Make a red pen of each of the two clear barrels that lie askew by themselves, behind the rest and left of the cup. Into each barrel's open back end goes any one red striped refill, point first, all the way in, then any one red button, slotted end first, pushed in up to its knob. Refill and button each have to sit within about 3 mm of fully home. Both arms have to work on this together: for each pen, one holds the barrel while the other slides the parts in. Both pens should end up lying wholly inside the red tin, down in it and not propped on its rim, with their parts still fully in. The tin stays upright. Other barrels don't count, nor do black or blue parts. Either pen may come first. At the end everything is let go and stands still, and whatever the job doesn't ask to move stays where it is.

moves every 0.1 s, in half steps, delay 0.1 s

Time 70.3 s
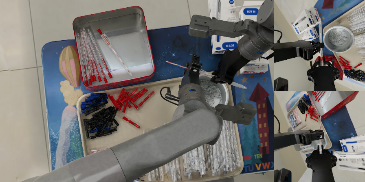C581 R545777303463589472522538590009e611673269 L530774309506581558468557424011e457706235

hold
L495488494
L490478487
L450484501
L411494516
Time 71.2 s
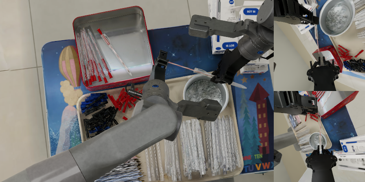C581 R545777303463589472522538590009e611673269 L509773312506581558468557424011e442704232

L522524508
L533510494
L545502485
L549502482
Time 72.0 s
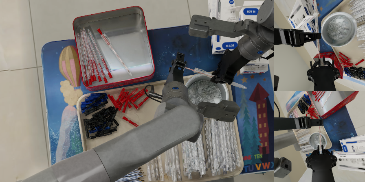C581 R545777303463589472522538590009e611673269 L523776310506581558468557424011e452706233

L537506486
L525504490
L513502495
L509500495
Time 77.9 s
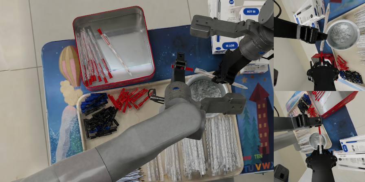C581 R546777303463589472523538590009e611673268 L523774310507581558484558420006e452705234

L509498498
L506500498
L506500498e513506487
L506500498e513508485
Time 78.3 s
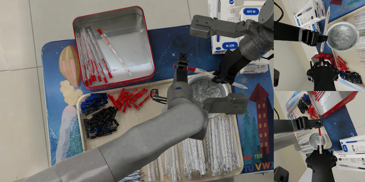C581 R546777303463589472523538590009e611673268 L525774310507581558484558420006e453705234

L505504493
L503504495
L503504495
L503504495
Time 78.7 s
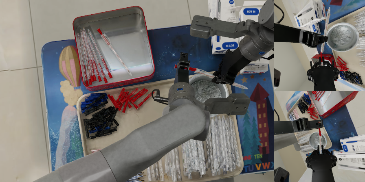C581 R546777303463589472522538590009e611673268 L525774309507581558485558420006e454706232

L502504496
L501504494
L502502496501506504495
L504500499500512510495e502498506
L503500498499508508495e504498505
L500502497
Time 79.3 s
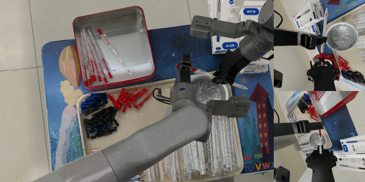C581 R546777303463589472522538590009e611673268 L526774310506581559479558422006e455706233

L500502497
L500504497
L500504497
L500502497
L502502496
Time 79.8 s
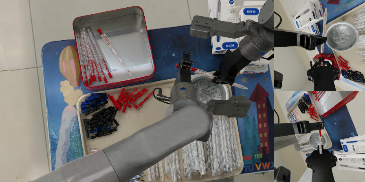C581 R546777303463589472522538590009e611673268 L526774310506581558478558422006e455706233

L502502496
L502502496
L502502496
L502502496
L502502496
hold
L496502498499494496495
L489502499500488490495
L487500500498492491495
L486500501
L488500504
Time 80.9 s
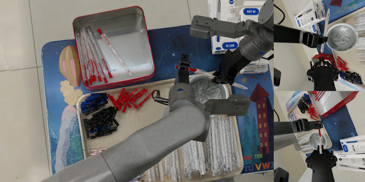C581 R546777303463589472522538590009e611673268 L525774309507581558484559420006e454707231

L491502505
L492502503
L492500503
L492500503
L492502503
L492502503
L492500503
L492500503
L492502503
L492502503
L492500503
L492500503
L489500506
L487500505
L488500504
L493498508
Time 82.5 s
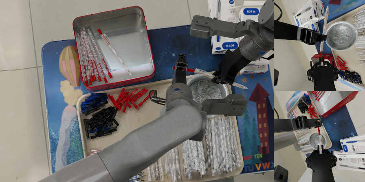C581 R546777303463589472522538590009e611673268 L524774309507582557484558420006e453707230

L496498508
L495498507
L495496507
L498496507
L498496507
L497496505
L495496507
L496496508
L498496507
L497496505
L495496507
L498496507
L498496507
L499496508
L502496509
L502496509
L499494508
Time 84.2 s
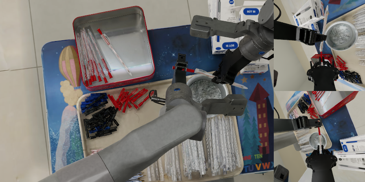C581 R546777303463589472522538590009e611673268 L524775309507582557484557420006e454707230

L496494508
L498496507
L498496507
L498496507
L498494507
L496494508
L498496507
L498496507
L497496505
L497496505
L498496507
L498496507
L497496505
L497496505
L498498504
L498498504
L499498506
L501498504
L502498503
L502498503
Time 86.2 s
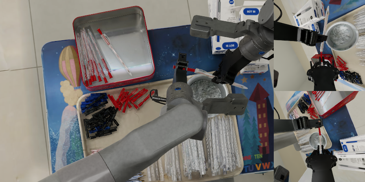C581 R546777303463589472522538590009e611673268 L524774309507582557484558420006e454707231

L501498502
L501498502
L501498502
L503500500
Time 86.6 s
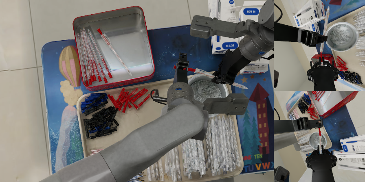C581 R546777303463589472522538590009e611673268 L525775309507582557485558420006e454707231

Le508504491
hold
L504498502501506504495
L505496503502512509495
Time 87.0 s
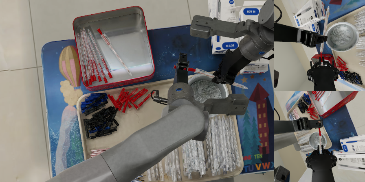C581 R546777303463589472522538590009e611673268 L525775309506581558483558420006e455707230

L505496503502508506495
L502496503
hold
hold
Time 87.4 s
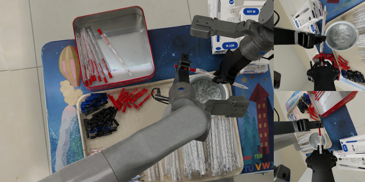C581 R546777303463589472523538590009e611673268 L525774310506581558479558421006e455707231

hold
hold
L500496500
L497494500
L497496500
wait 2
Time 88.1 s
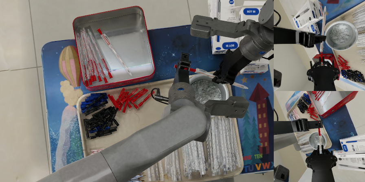C581 R546777303463589472523538590009e611673268 L525774309506581558478558421006e454707231

hold
L498500501
L498502501
hold
L500502500
hold
L502502499
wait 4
L499502498
hold
